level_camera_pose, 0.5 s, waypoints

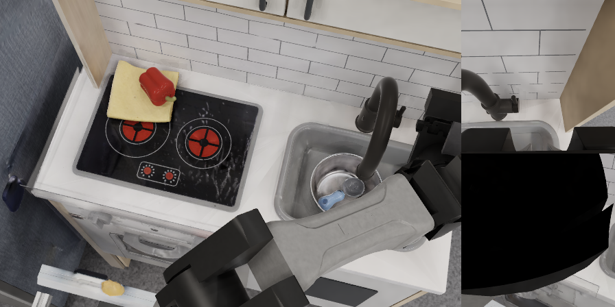R 285 776 312, 24 60 76, 96 -3 -28, 19. Camera 937, 0 93 38, 100 0 0
R571694328524560576596497472019

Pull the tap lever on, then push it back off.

R571699339498536593600504500018
